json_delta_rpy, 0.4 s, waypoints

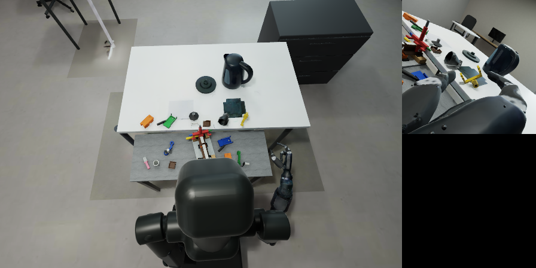R 354 -361 156, 75 66 -2, 57 -64 51, 44, tips -1 95 168, -4 159 182, -10 98 117, -31 99 119, -48 100 120. L 261 5 27, 19 -97 -15, 98 19 2, 15, tips -7 114 157, -7 157 166, 8 110 110, 33 113 109, 41 114 111. Camera 40 24 1092, 40 1 -92, -2 -100 -2

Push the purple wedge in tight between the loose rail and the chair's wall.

{"right": {"position": {"x": 1.7, "y": 0.9, "z": 0.5}, "rotation": {"roll": -0.1, "pitch": 0.0, "yaw": 0.4}, "grip": 0.56, "thumb": {"thumb_x": 0.0, "thumb_y": 0.4, "thumb_z": -0.1}, "index": {"index_x": 0.1, "index_y": -0.7, "index_z": 0.0}}, "left": {"position": {"x": 3.8, "y": 2.6, "z": -13.6}, "rotation": {"roll": -1.0, "pitch": 0.5, "yaw": 0.5}, "grip": 0.00, "thumb": {"thumb_x": 0.0, "thumb_y": -0.2, "thumb_z": 0.1}, "index": {"index_x": 0.0, "index_y": 0.1, "index_z": 0.0}}}
